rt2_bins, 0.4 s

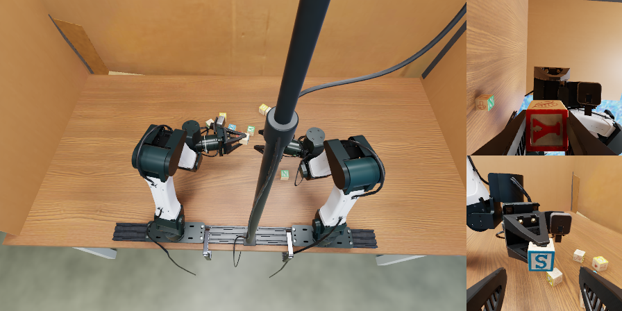R 293 -35 168, 26 97 -1, 97 -26 -2, 62. L 303 26 157, 19 -98 -2, 6 -1 100, 29. Camera -196 30 930, 49 3 -87, 3 -100 -1

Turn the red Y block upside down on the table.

0 129 135 125 128 130 128 98 128 127 121 128 133 128 255
